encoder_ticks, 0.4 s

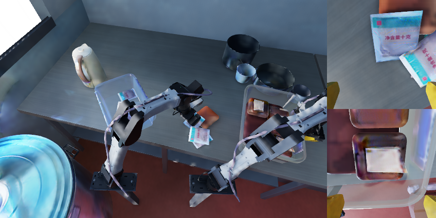R joints -62 109 111 -88 0 -45, 167 -553 198, 3 -6 -100, -29 -95 5, 83. L joints -49 117 101 -58 -1 -2, 308 -111 113, 21 -19 -96, -72 -70 -2, 92. Camera -179 -20 890, 56 3 -83, 3 -100 -1
1337,3284,3306,1042,2053,1533,83,1496,3381,3198,1392,2032,2023,92

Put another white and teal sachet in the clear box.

1337,3284,3306,1042,2053,1533,83,1462,3411,3188,1450,2005,1922,94
